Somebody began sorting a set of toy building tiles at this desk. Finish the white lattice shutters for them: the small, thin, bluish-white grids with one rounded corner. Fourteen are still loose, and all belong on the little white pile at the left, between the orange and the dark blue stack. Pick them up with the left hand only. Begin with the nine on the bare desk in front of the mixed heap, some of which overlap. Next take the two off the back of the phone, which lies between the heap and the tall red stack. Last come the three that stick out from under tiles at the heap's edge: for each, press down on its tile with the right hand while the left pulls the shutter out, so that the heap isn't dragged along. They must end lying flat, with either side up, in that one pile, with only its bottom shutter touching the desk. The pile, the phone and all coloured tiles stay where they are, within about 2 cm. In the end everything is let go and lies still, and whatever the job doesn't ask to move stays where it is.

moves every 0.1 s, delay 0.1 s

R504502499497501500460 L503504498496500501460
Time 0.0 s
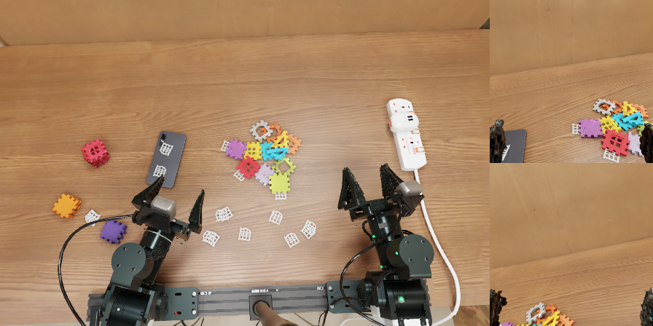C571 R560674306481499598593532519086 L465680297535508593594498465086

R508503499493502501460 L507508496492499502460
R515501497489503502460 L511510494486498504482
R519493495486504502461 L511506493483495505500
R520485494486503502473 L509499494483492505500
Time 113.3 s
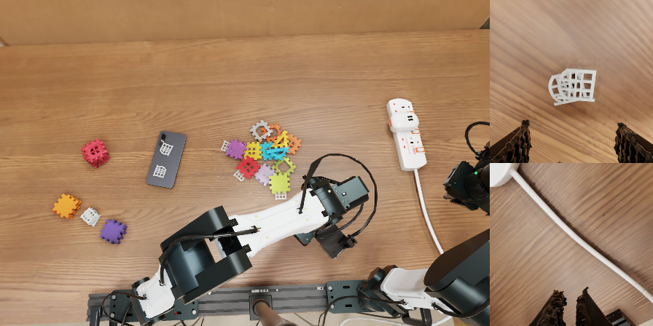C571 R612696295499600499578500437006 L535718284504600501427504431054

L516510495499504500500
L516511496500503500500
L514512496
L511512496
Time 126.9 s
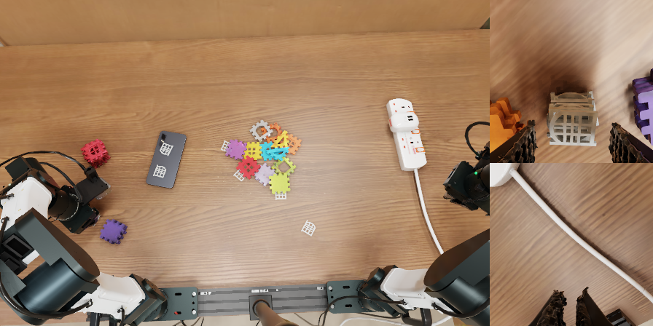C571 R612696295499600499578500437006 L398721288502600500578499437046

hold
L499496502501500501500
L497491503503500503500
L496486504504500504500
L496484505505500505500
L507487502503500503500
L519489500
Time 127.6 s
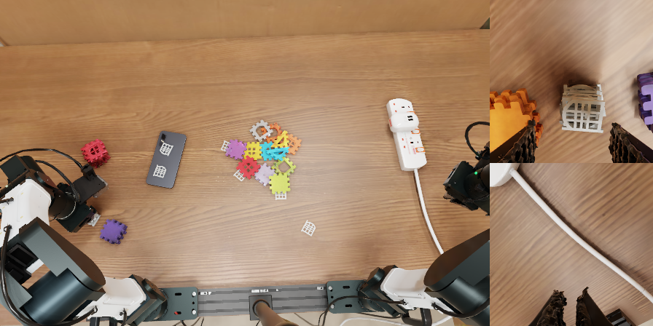C571 R612696295499600499578500437006 L397717289497600505578506437046

L532494498
L541497498498498499500
L544500496498496498500
L543500496498495499500
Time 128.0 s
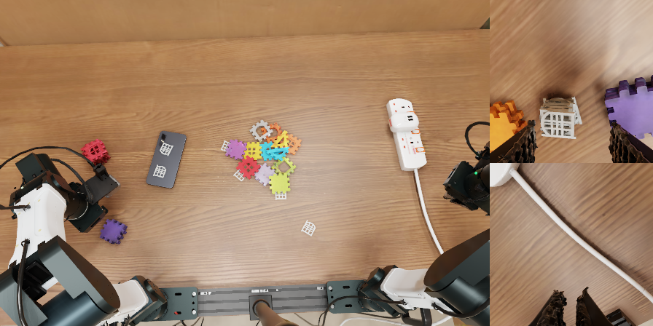C571 R612696295499600499578500437006 L407714289496600507576508435046

L542500496498494499500
L542501495497494499500
L541502494497493499500
L541502494497493500500
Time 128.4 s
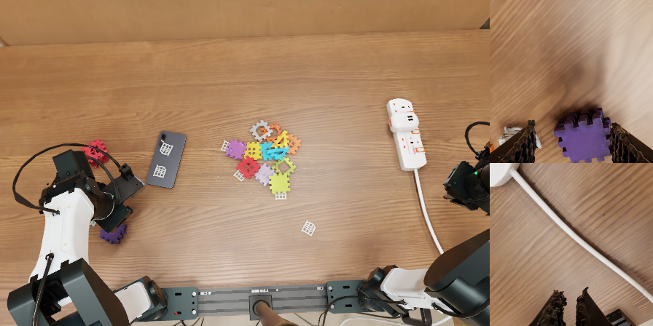C571 R612696295499600499578500437006 L422714289498600507576506435046

L540501494497492500500
L540501494497492501500
L539501494497491501500
L539501493497491501500
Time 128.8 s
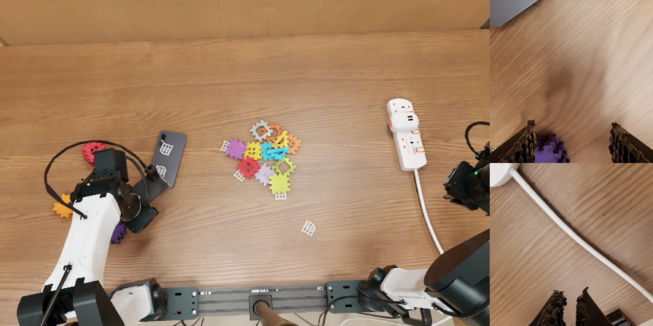C571 R612696295499600499578500437006 L436714288500600506576504436046

L538501493497490501500
L538501493498490501500
L538501494498490501500
L537502493498491502500
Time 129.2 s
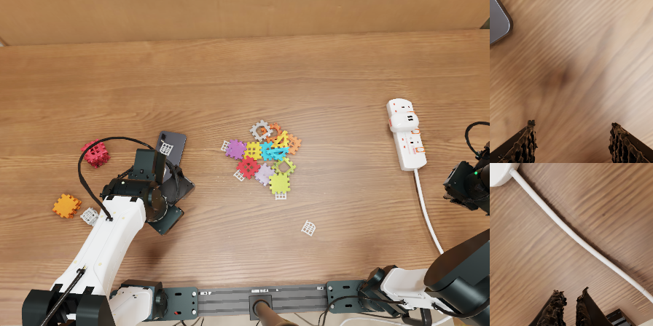C571 R612696295499600499578500437006 L451714288501600505578502437046

L537501494498491502500
L538502496498491502500
L539501499498490502500
L541498504500490501500
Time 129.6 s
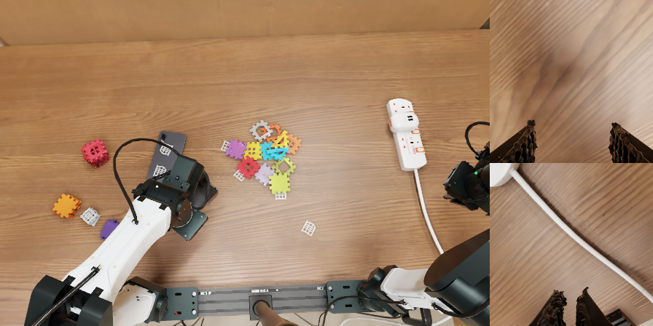C571 R612696295499600499578500437006 L464715284502600502579500438046

L543495507501491500500
L544496507502491500500
L546496507502492500500
L546497506502492500500
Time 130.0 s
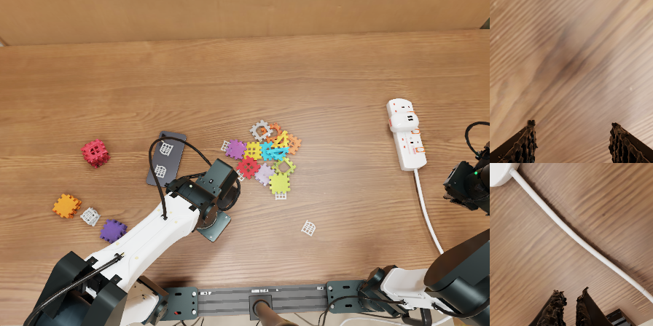C571 R612696295499600499578500437006 L477715283502600501581499441046

L547497506502492500500
L547497506502492500500
L548498505502493500500
L548498504501493500500
